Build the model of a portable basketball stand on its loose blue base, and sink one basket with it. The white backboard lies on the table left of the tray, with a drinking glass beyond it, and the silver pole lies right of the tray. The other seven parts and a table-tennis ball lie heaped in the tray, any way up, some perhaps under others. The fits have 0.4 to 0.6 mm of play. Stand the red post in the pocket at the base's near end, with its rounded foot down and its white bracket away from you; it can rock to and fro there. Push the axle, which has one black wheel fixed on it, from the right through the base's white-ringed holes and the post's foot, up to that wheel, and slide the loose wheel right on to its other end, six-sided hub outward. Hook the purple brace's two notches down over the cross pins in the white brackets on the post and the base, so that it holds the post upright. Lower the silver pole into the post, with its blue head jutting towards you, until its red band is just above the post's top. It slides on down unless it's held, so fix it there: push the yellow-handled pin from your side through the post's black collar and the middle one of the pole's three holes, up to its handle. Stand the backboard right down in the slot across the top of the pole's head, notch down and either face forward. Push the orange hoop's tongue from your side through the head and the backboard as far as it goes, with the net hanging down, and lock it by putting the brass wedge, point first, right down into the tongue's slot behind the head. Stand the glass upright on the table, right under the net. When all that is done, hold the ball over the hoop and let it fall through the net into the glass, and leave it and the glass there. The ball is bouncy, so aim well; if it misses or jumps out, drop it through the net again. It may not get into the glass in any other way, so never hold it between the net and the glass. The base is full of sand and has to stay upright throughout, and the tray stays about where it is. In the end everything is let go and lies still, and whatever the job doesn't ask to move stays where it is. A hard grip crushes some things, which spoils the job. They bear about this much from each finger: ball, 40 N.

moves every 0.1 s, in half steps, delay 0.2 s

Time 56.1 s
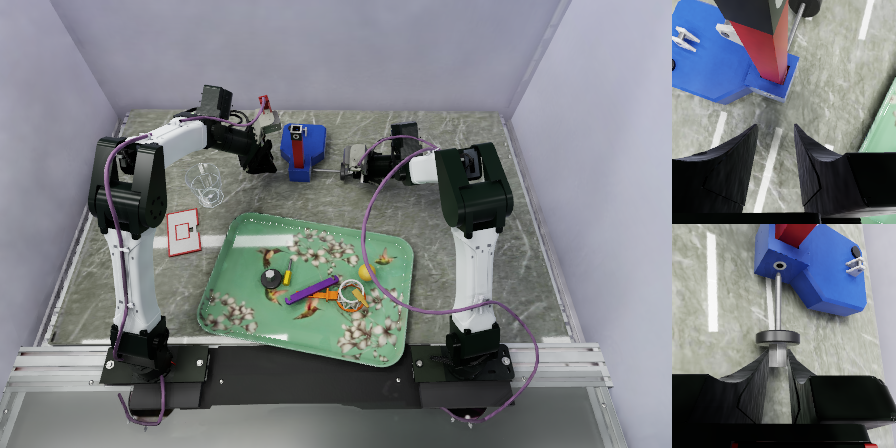C558 R514709424415543530506451587018 L469698421578558523529500404037

R497494503
R497494503
R497494503
R497494503
R497494503
R499496503
hold
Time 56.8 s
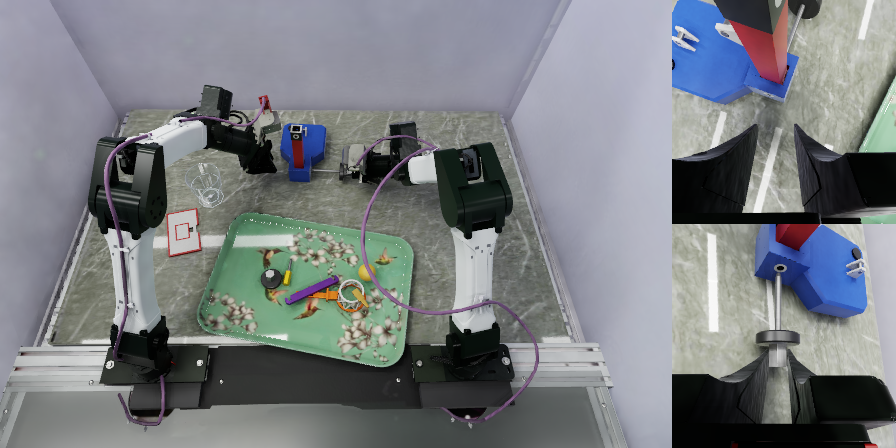C558 R513709424415543530506451587018 L469698421578558523529500404037

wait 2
R497500499
hold
R496500500
R494500500
R494500500
R494500500
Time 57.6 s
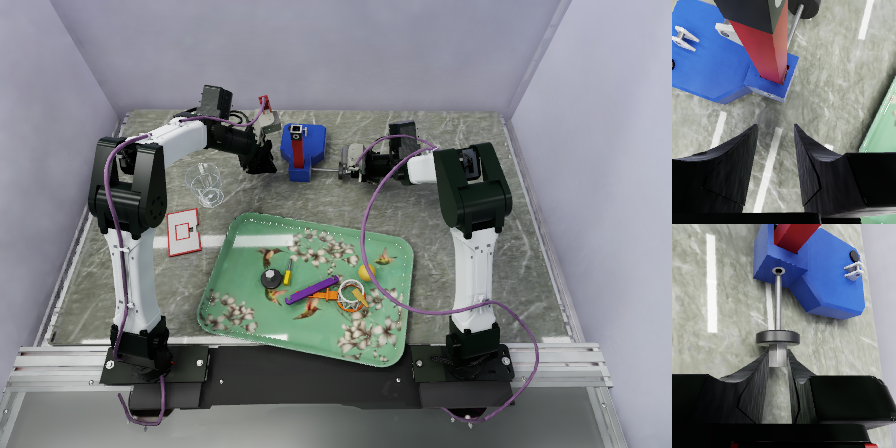C558 R512708424415543530506450587018 L469698421578558523529500404037

R494500500
R494502502
R494502502
R494502502
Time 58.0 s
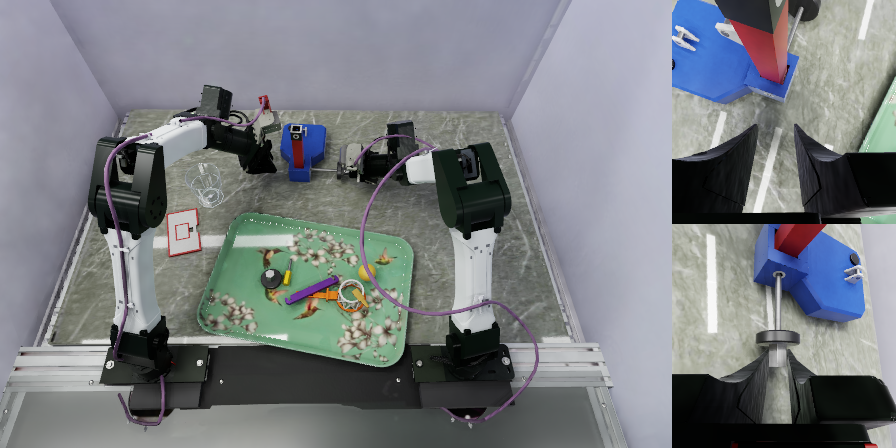C558 R511708424415543530505450587018 L469698421578558523529500404037

R496502501
R496502501
hold
hold
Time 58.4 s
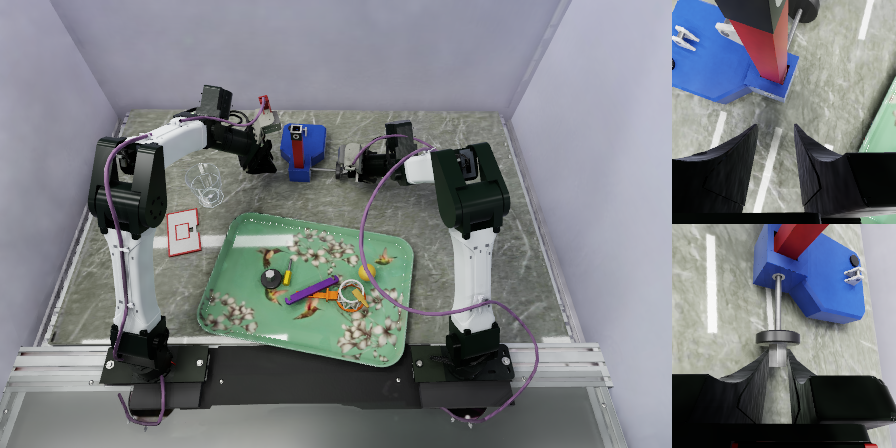C558 R510708424415543530506450587018 L469698421578558523529500404037

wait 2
R494502500500500500509
R489500500
R483500500
R481500501
R481500501
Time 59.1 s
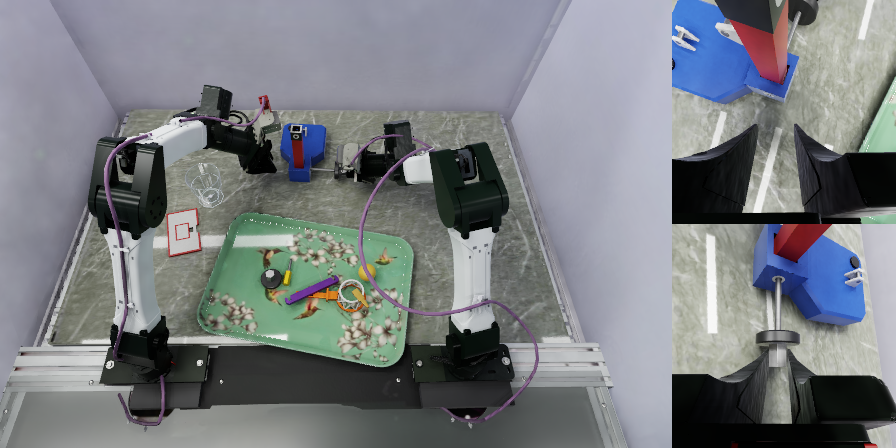C558 R509708424415543530506450587018 L469698421578558523529500404037

R481502501
R486500501
R489502500
R494502500
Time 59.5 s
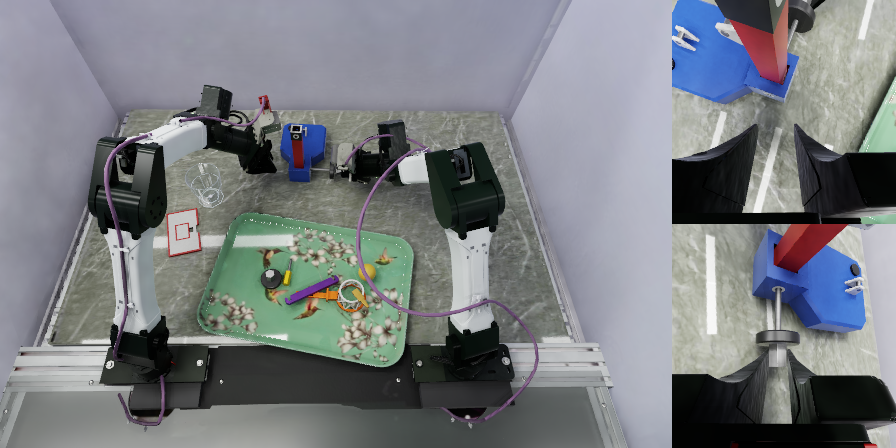C558 R506708424415543530505450586018 L469698421578558523529500404037

hold
hold
hold
hold
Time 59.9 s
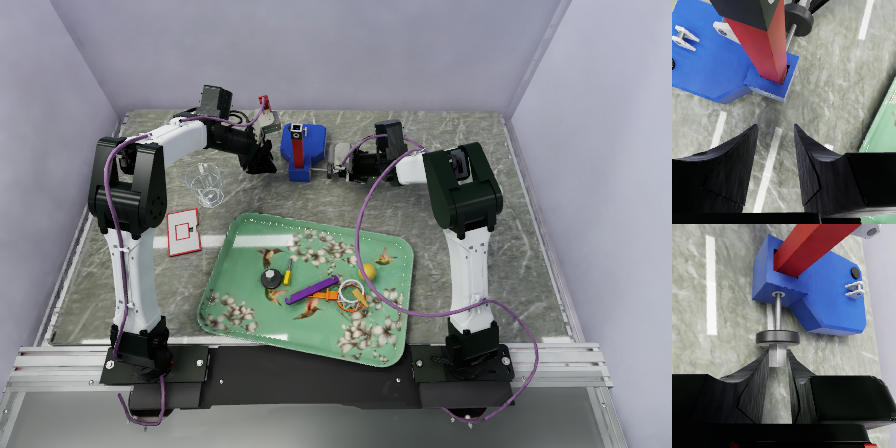C558 R505708424415543530505450586018 L469698421578558523529500404037

hold
hold
hold
hold
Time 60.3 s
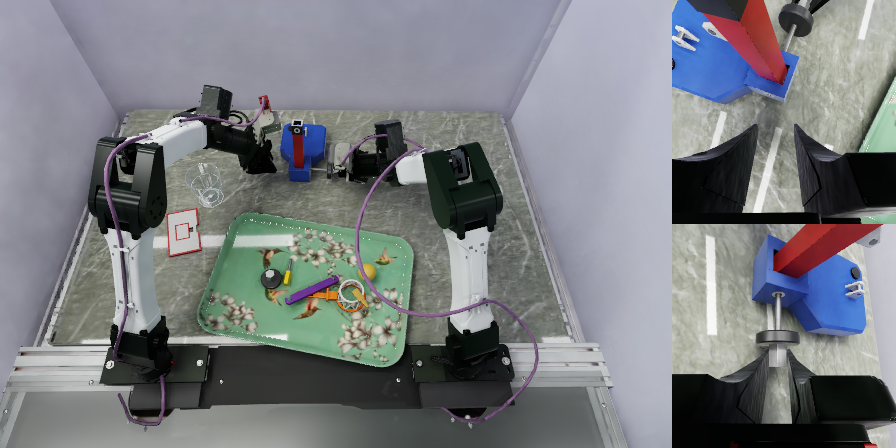C558 R505708424415543530506450587018 L469698421578558523529500404037

R496500500
R489500500
R484500502
R481500501
R481500501
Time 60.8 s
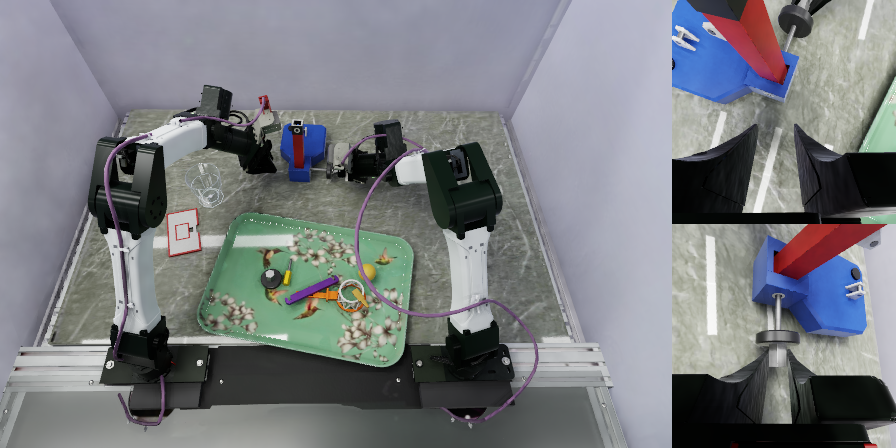C558 R504708424415543530506450587018 L469698421578558523529500404037

R483500500
R486500501
R487500501
R492500501
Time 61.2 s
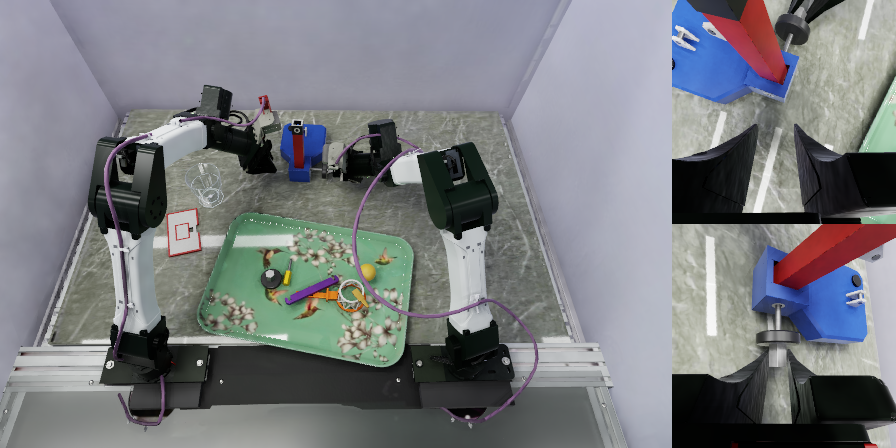C558 R501708425415543530505450586018 L469698421578558523529500404037

hold
hold
hold
hold
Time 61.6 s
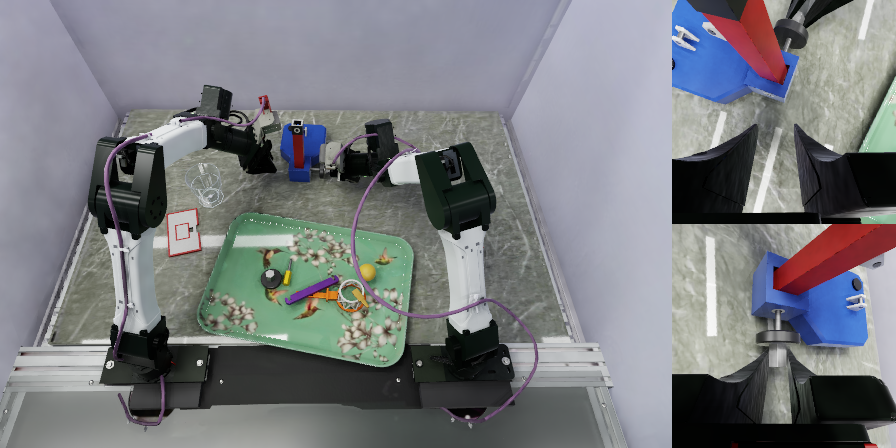C558 R500708425415543530505450587018 L469698421578558523529500404037

R494500500
R487500501
R483500500
R481500501
R481500501
R481500501
R481500501
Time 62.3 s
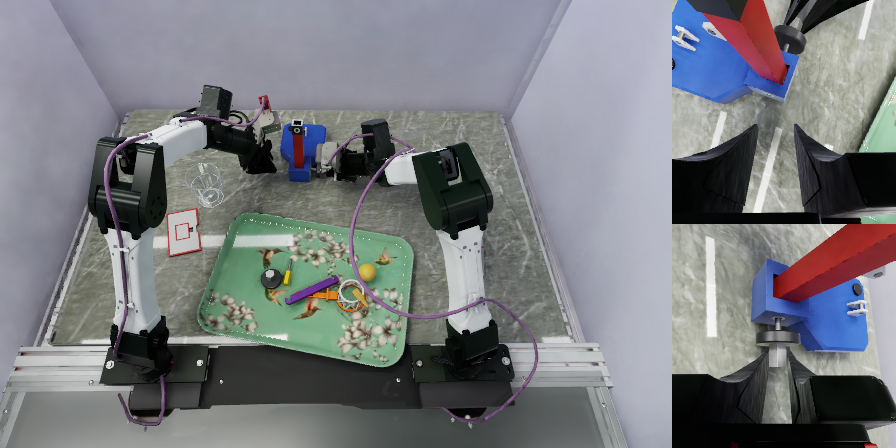C558 R497708425415543530505450587018 L469698421578558523529500404037

R483500500
R485500500
R489500500
R492500501
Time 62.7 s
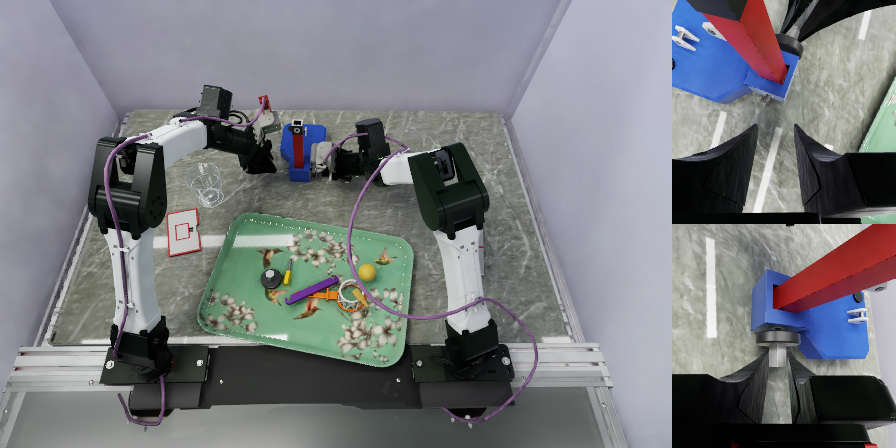C558 R495708425415543530505450587018 L469698421578558523529500404037

R494500500
R496500500
hold
hold
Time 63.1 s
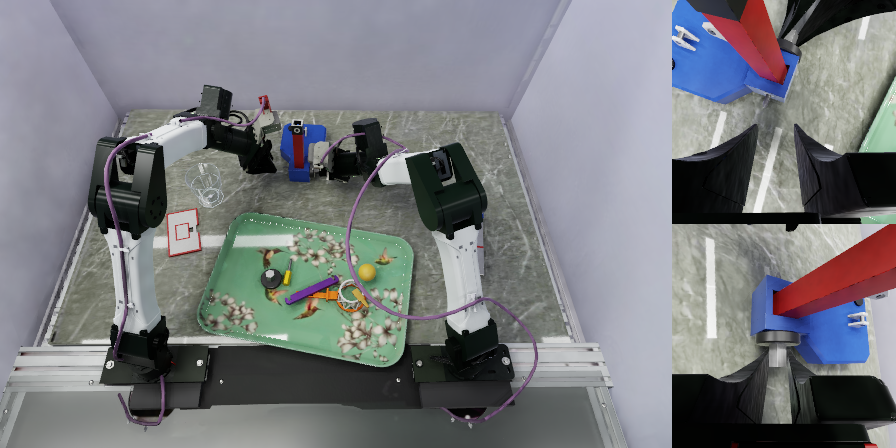C558 R494708425415543530505450587018 L469698421578558523529500404037

hold
R498500501500500500515
R498500501500500500515
R500500500500500500512
R504504499
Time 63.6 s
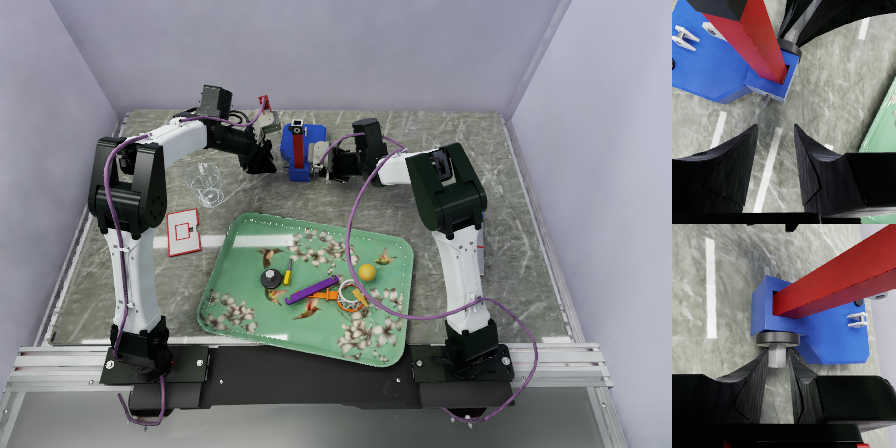C558 R493708425415543530505450586032 L469698421578558523529500404037

R504506499
R506506498
R510504494
R516500492497498499500
R530494484
R544486476
R555480470
R565466468
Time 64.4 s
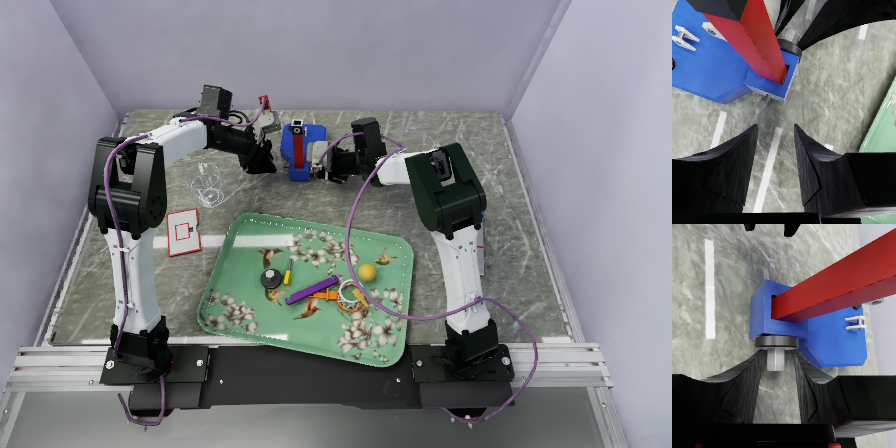C558 R493709425415543530505450587033 L469698421578558523529500404037

R554452474
R540454476503496503500
R522466474501494502500
R512482471499492503500
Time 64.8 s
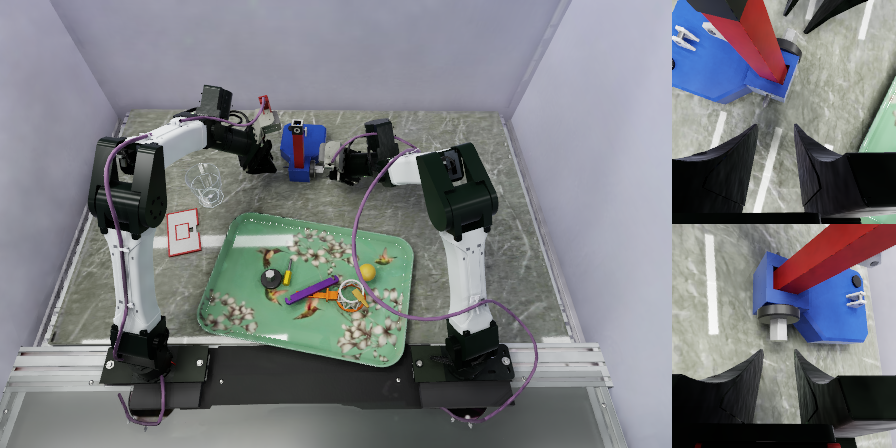C558 R501707424416544532507451587033 L469698421578558523529500404037

R509484475499492503500
R509486475499492503500
R508484477500494500500
R509484479500494500500
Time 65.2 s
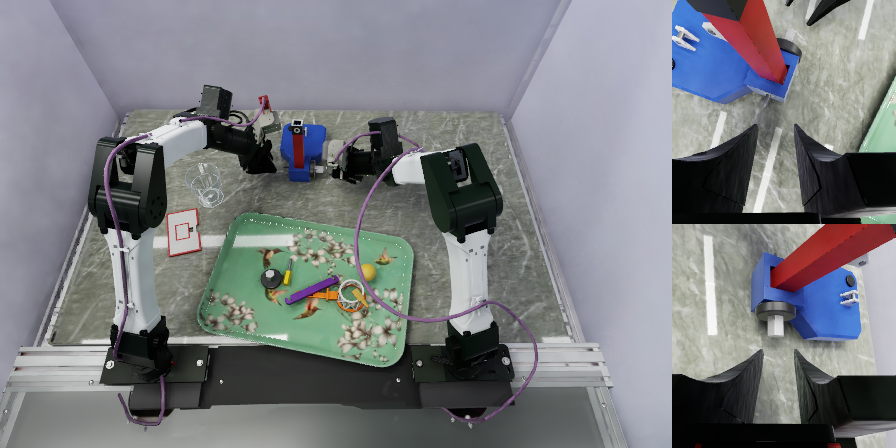C558 R502705424416544532507451587033 L469698421578558523529500404037

R509482484
R507484491
R504494494
R500504496
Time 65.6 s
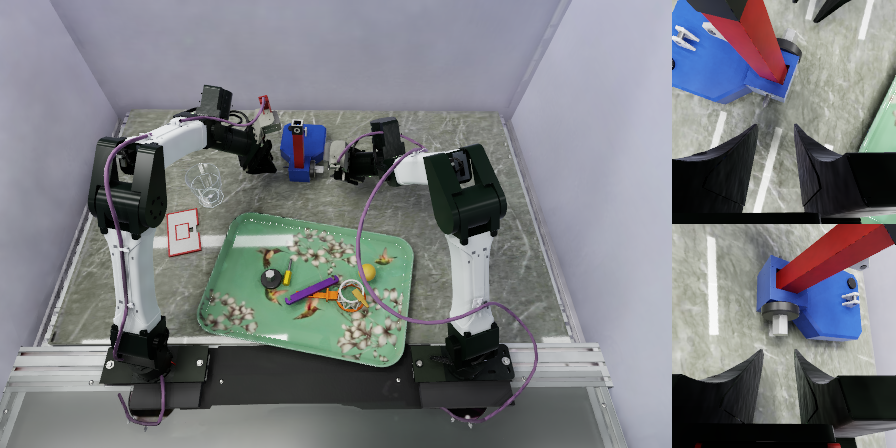C558 R503703422415543531506450587033 L469698421578558523529500404037

R499510496
R499508498
R497506499
R498506501
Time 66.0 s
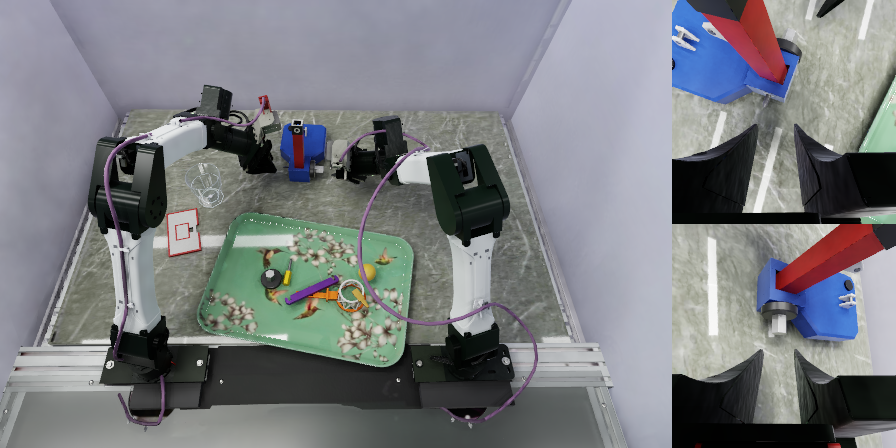C558 R504702421415543530505450587033 L469698421578558523529500404037

R497506499
R498506501
R498504501
R498504501
R498504501
R500504500
R501504502
R501504502
R501504502
hold
L499498486485492500500
L497496471467484498500
L497482448445468496500
L494466431428456496500
L495444422419444495500
L495434416413438498500
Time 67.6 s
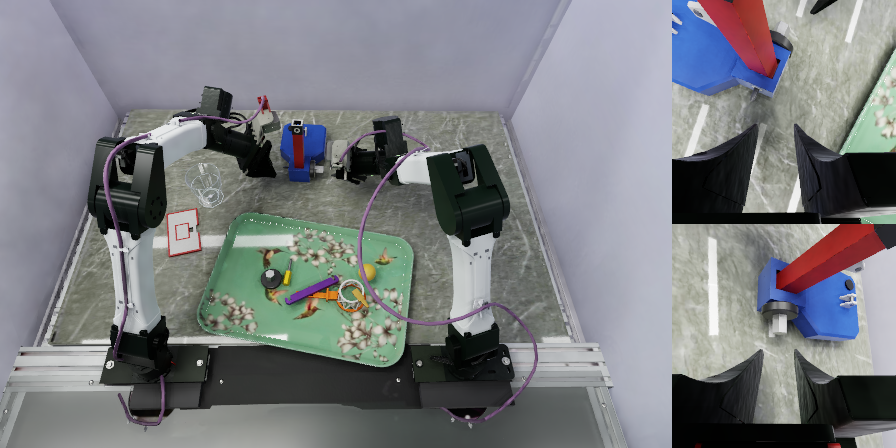C558 R504702421415543530505450587033 L468698415577561519538481409037

L494434414410434501500
L495442410408432502500
L495454410407428504500
L496462409408426506500
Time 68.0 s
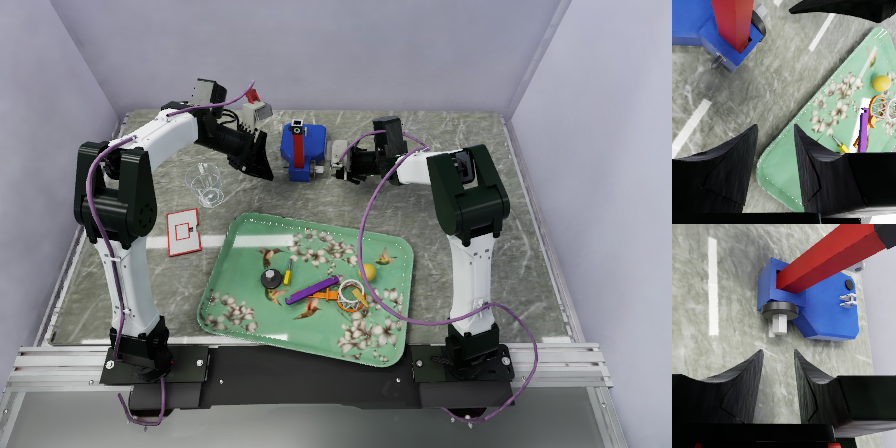C558 R504702421415543530505450587033 L467689405574565515556452432037

L495478405409426508500
L492494402407424511500
L493512406406422513500
L495520410409422514500
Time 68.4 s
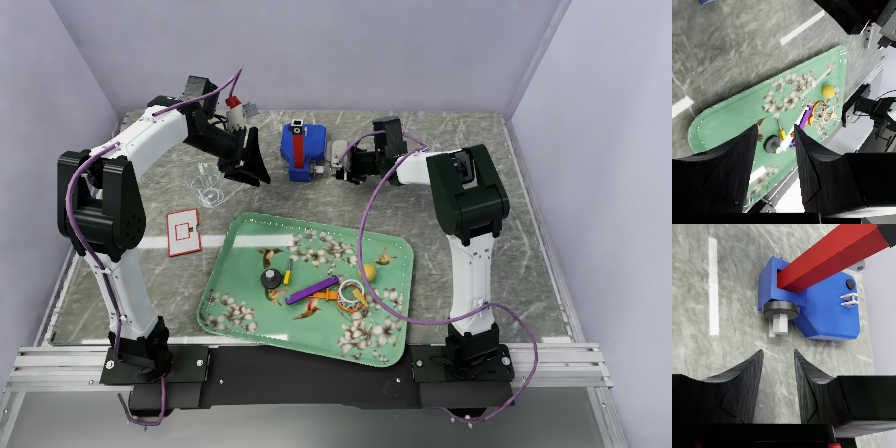C558 R504703421415543530505451587033 L466681392570571512571434477037

L498530413412420515500
L501536414412420517500
L501546416416418520500
L500552418418418521500
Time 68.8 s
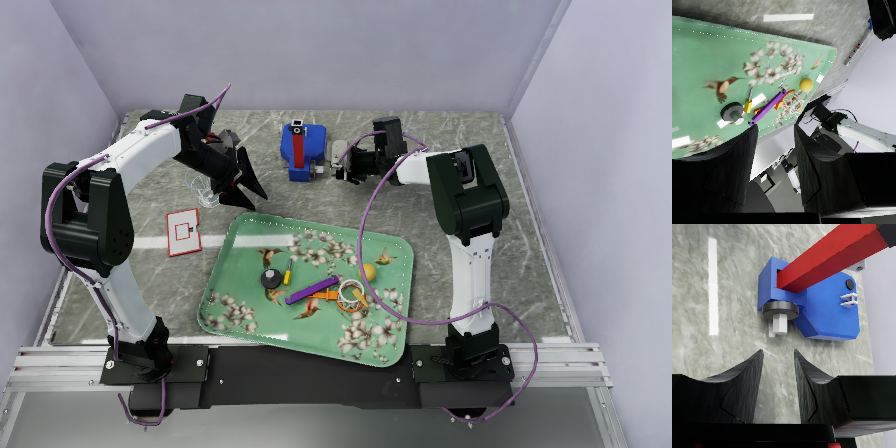C558 R504703421415543530505450587033 L465682379564577505572438531037

L498564417420418525500
L497570422425418527500
L495570427434428528500
L492570430442436527500
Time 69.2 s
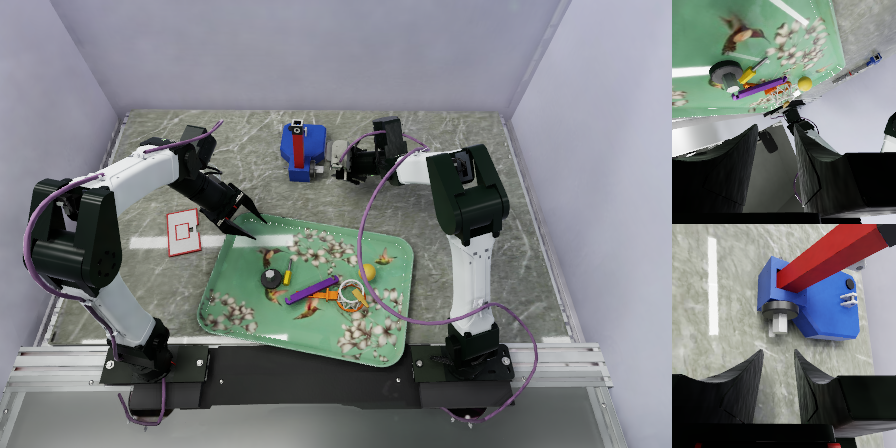C558 R504703421415543530505450587033 L465689364558582495556465575037

L490556448456452524500
L490546459469466521500
L494530479481480516500
L496524489488490513500
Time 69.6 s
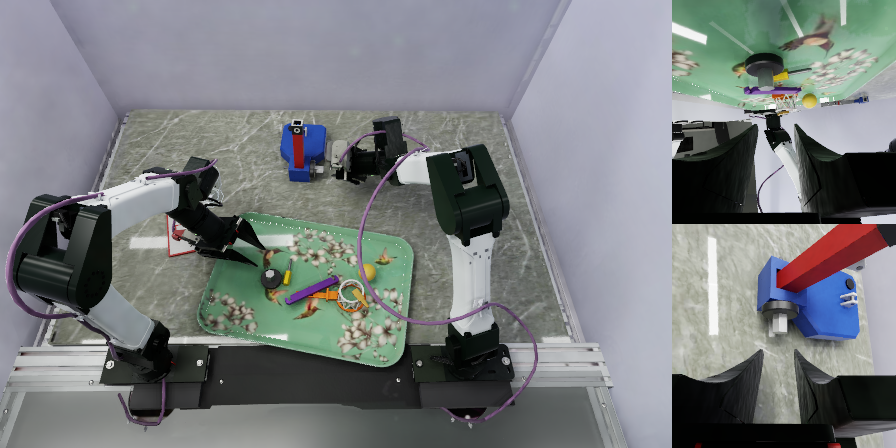C558 R504703421415543530505450587033 L464697352552584487532494594037

L496518495491494510500
L496518495493498509500
L495518493493498509500
L495518493493500509500
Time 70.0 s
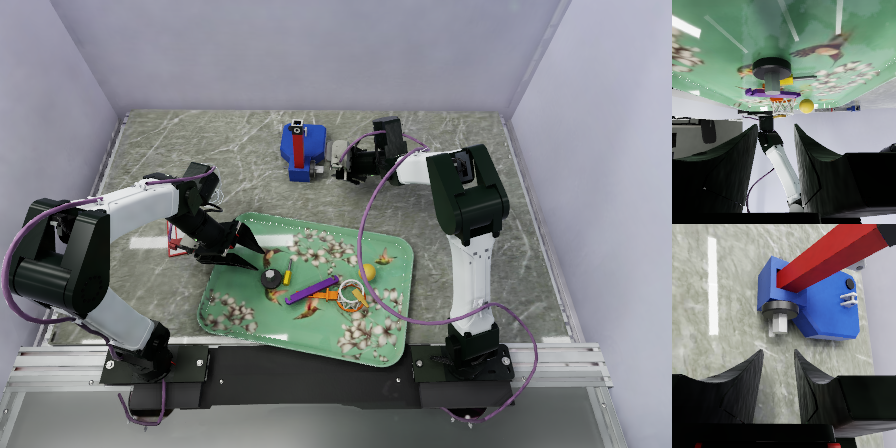C558 R504703421415543530505450587033 L464698352551585488528497596037

L495516493495500509500
L495514493494500507500
L497512497495500504500
L499508496
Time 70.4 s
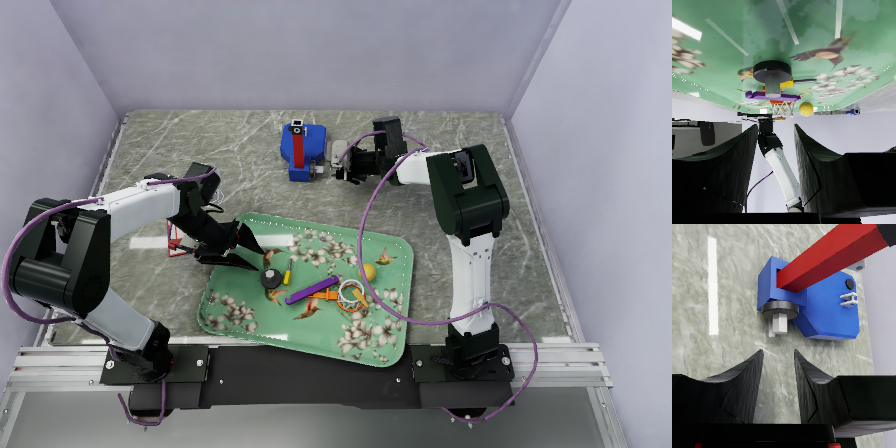C558 R504703421415543530505450587033 L464699351549586488528498596037

L499504498
hold
hold
hold
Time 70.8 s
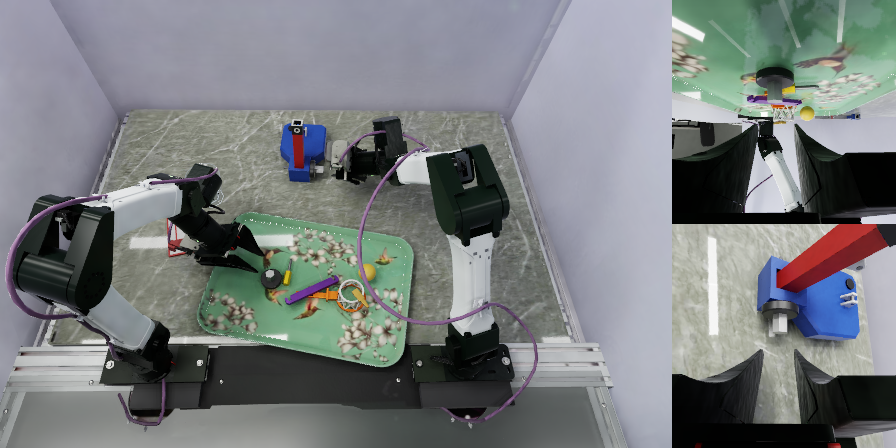C558 R504703421415543530505450587033 L463700351548587486528500596037

L506506504502500499500
L512514508504498499500
L521530509506498498500
L526542507506496498500
L530550501
L530550499504498499500
L523540499
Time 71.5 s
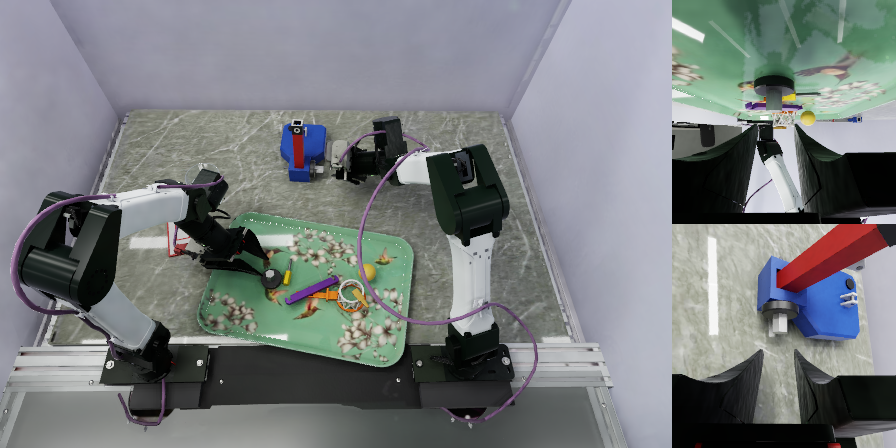C558 R504703421415543530505450587033 L466705350548587486528500596037

L518530502504498499500
L513518506
L509510507
L507506506
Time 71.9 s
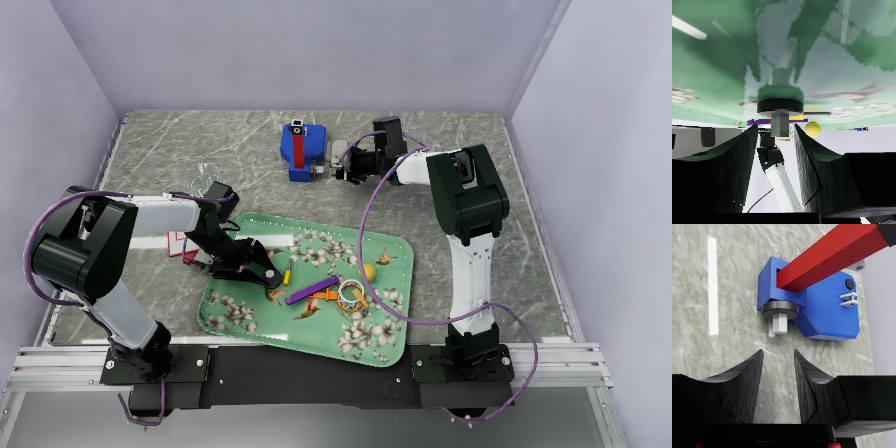C558 R504703421415543530505450587033 L469711348548587485528501596037

L504504505
L501504504
L501502504
hold
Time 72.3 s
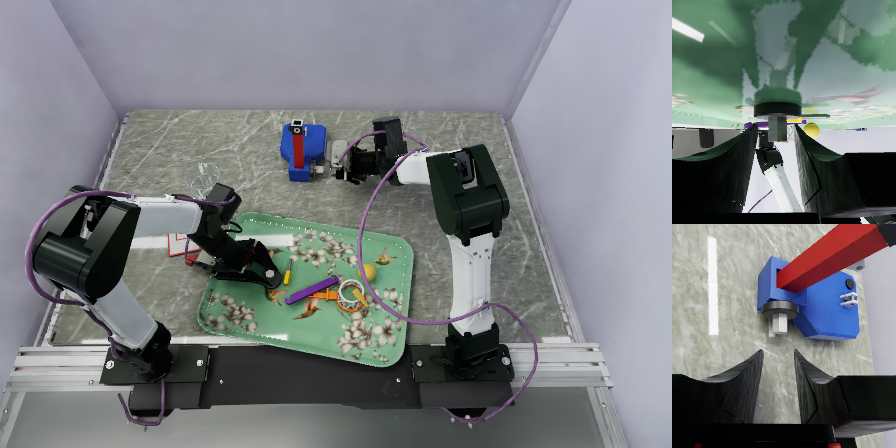C558 R504703421415543530505450587033 L470712348548587486528500596037

hold
hold
L500500500500502500469
L500500500500502500469
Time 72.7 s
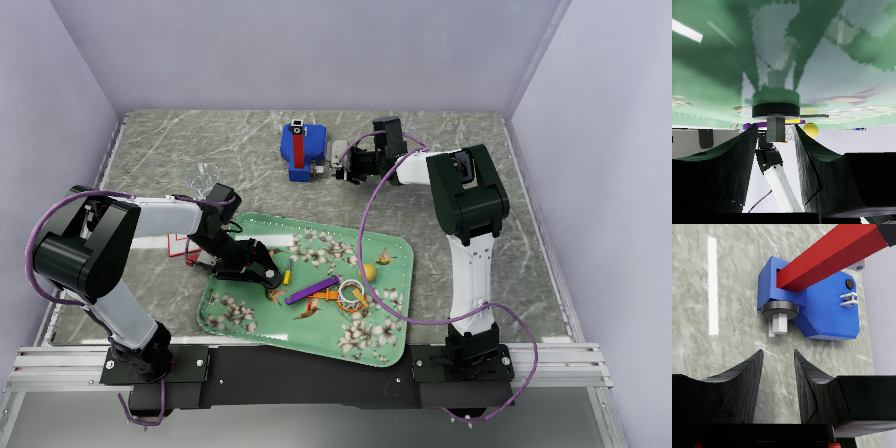C558 R504703421415543530505450587033 L470712348548587487528500596037

L500500500500502500479
L500500500500502500490
L500500500500502500490
L500500500500500500489
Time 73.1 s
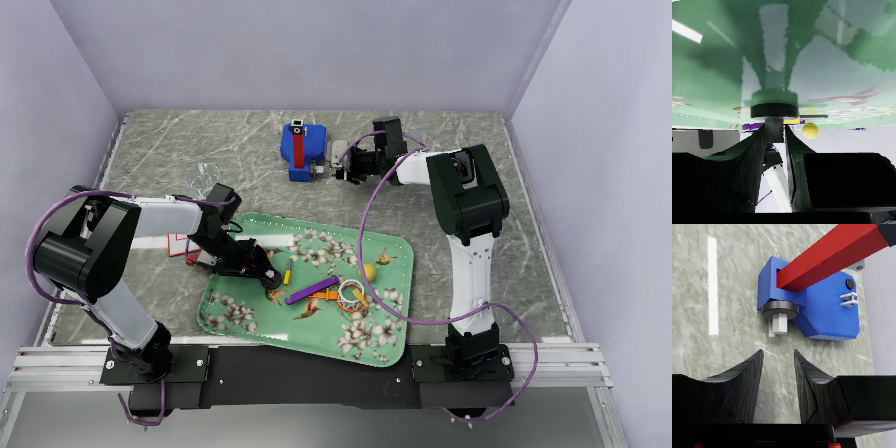C558 R504703421415543530505450587033 L470712349548587487528499596018

L499496496496500501490
L497492493
L496476491494500502490
L495458487493500503490
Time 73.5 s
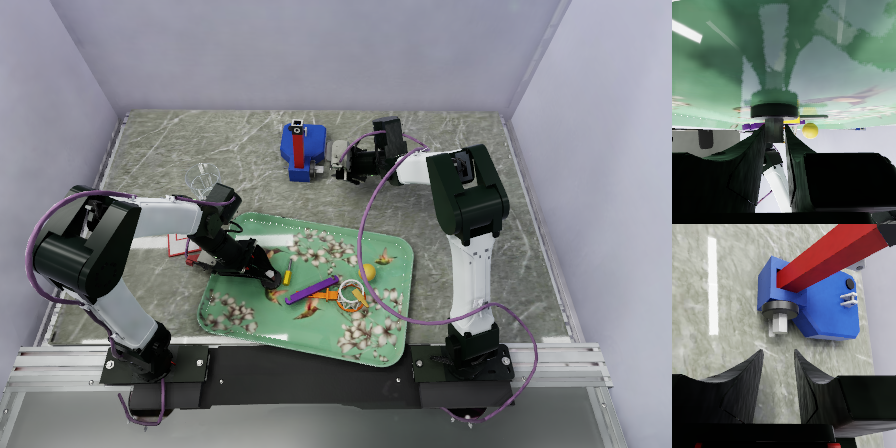C558 R504703421415543530505450587033 L470712349548587487528499596018

L497438493
L501418504502500499490
L507418517509500496490
L507428517511500496490
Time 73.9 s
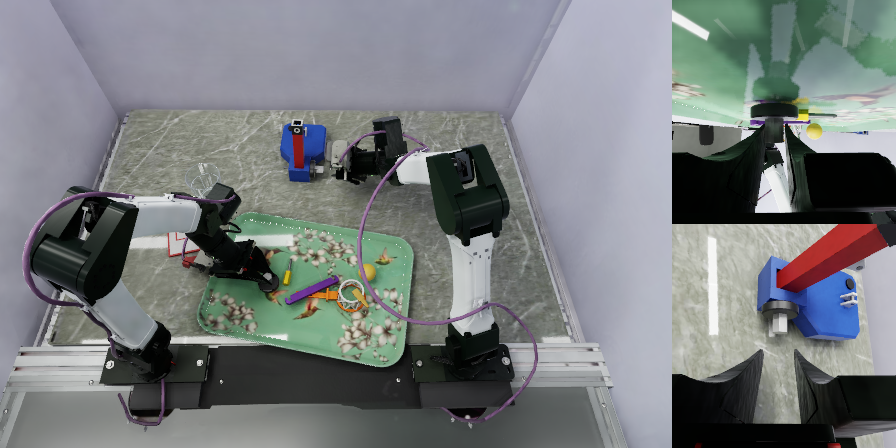C558 R504703421415543530505450587033 L469709346546587482527505596018

L504452509507500497490
L502468506
L502474506
L504474509507500495490
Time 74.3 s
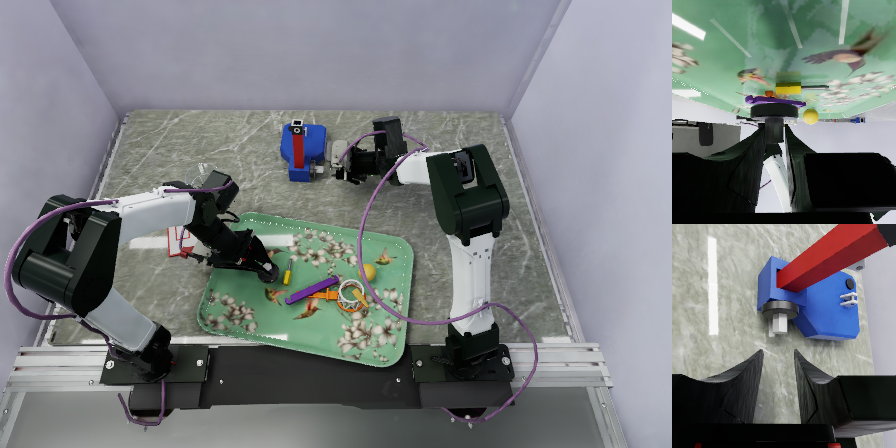C558 R504703421415543530505450587033 L470702348547587484527502596018

L506474510507500495490
L506476510507500495490
L505482507505500496490
L501492504
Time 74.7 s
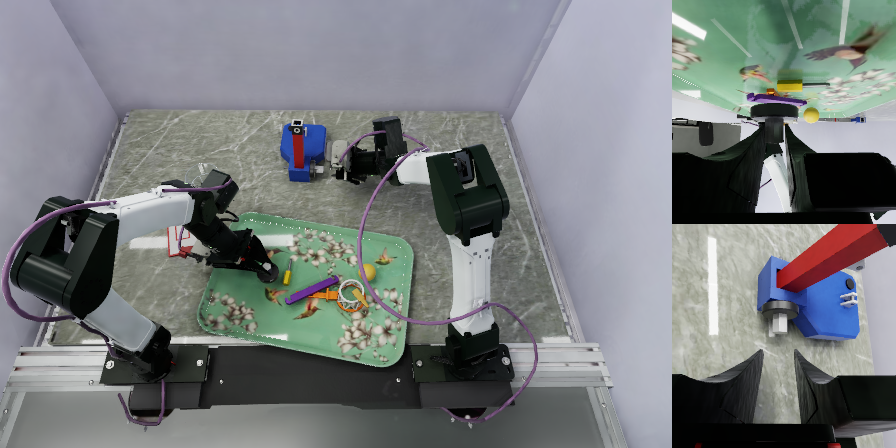C558 R504703421415543530505450587033 L470700348547587486528501596018

hold
hold
hold
hold
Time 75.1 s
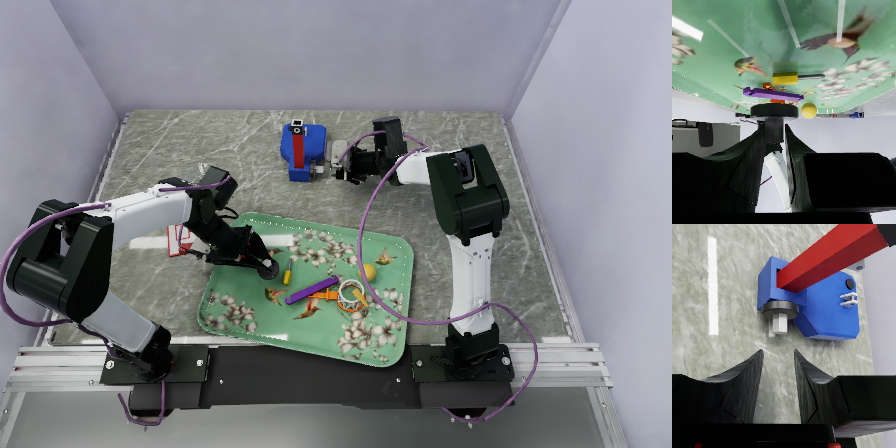C558 R504703421415543530505450587033 L470699349548587487528500596018

R500506496484504504467 L511492513508502493490
R500514489469508508467 L519484527515502488490
R500518489445514513479 L536462553528504478490
R500520489425518517500 L548444573541506469490
R499512496412524522500 L559420589554512462490
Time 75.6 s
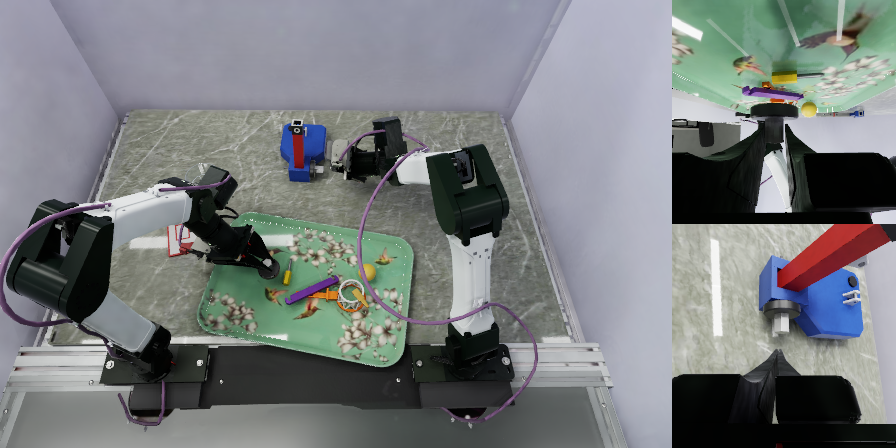C558 R504705420415545529509458590000 L471698350550586488528497596018

R502504499403528525500 L562406592563518458490
R505504496396530526500 L557398579569530458490
R503504492392532525500 L552396566576540459490
R503504490392532525500 L539412545579554465490
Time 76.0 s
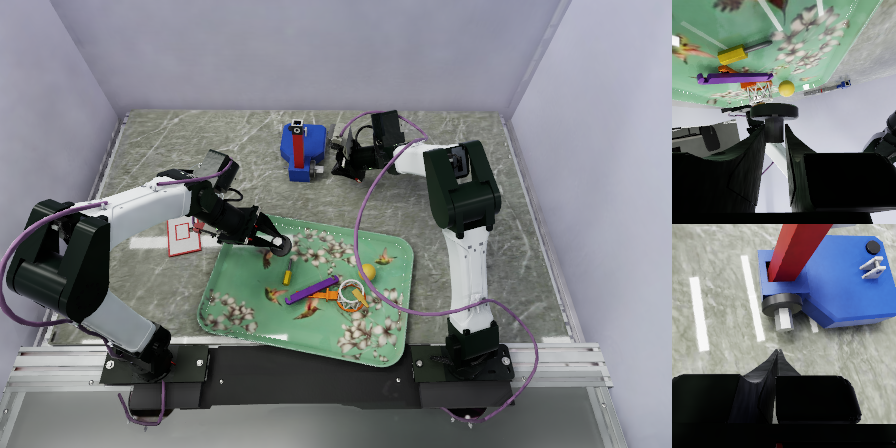C558 R504707423415547524522489597000 L477690360561579502531474592018

R500504489392532525500 L527428530583562472490
R498500494404528523500 L510454526584570480490
R496496500414524521500 L498478529585572488490
R489492500436518517500 L492498550584568495490
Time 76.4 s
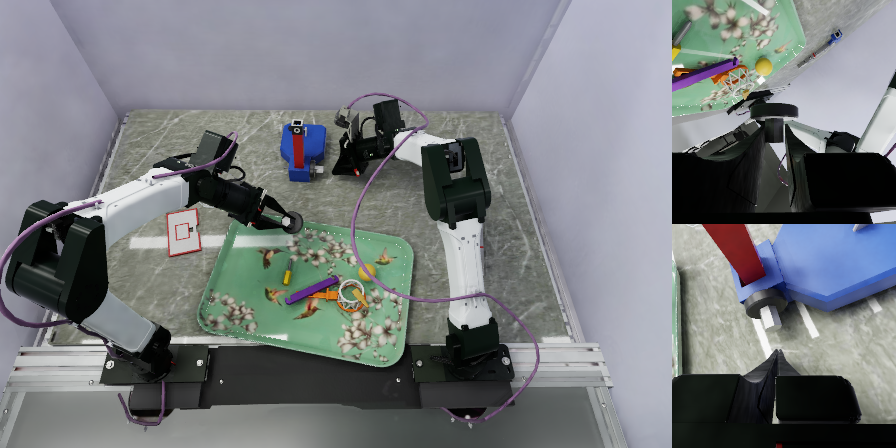C558 R504710426414548517538539584000 L483678366574566510546439564018

R481486501454512514500 L488514567584564501490
R476482494470506512500 L483520588582558506490
R469480493482500509500 L479520605581554509490
R473480491488498509500 L475522617581550509490
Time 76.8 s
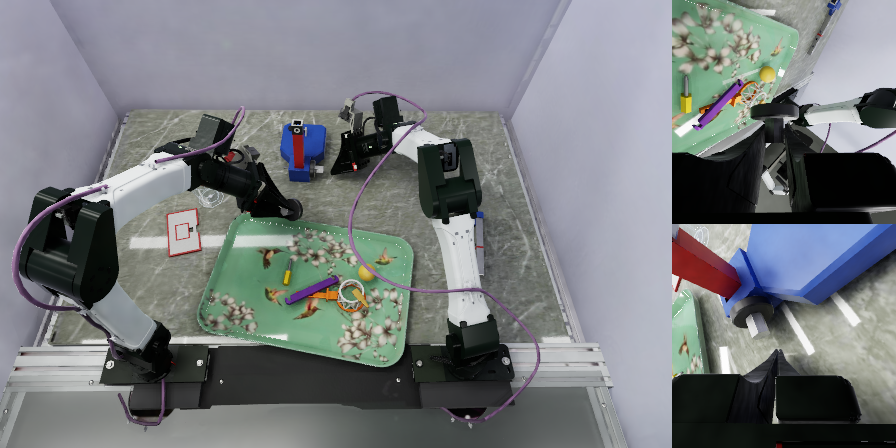C558 R503712428414549514544559568000 L482678374578562511559422522018

R473480491493496509500 L474526620579550510490
R477482490495494509500 L469536613578552512490
R480482493497494508500 L468542609578556512490
R483482494498494507500 L464548600578560512490
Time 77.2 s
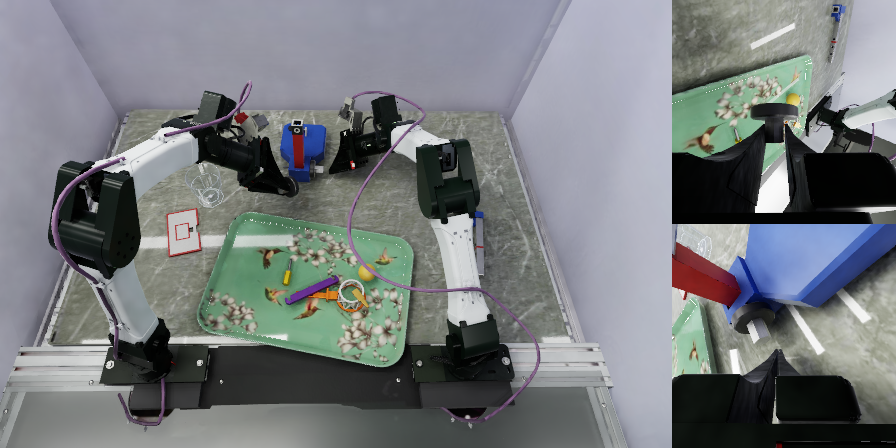C558 R502711428414548514545562565000 L479680390577562515563424485018

R485482495498494507500 L462552594577564510490
R485482495498494507500 L460558584578568508490
R485482495498494507500 L460562578579572505490
R487484494500494506500 L462562568576572502490
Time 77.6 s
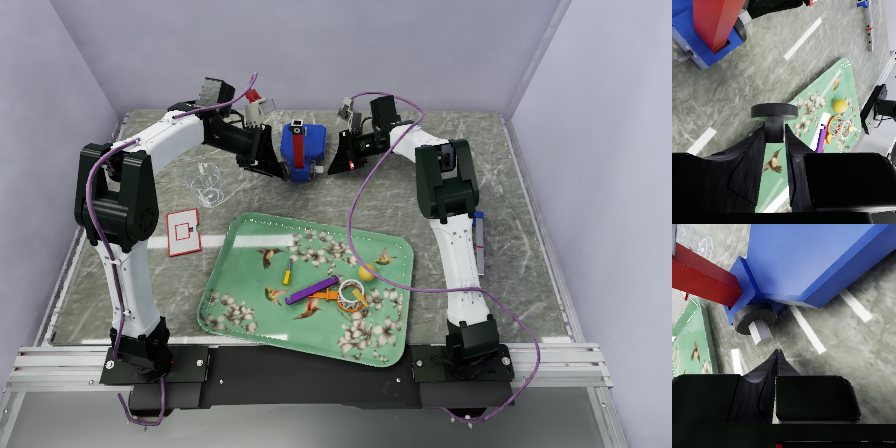C558 R501711427413548513545562564000 L473688407577561516557444440018

R489490494498496505500 L467562563575572500490
R495496493 L473554556569566496490
L476550548564560494490
L480542538557552491490
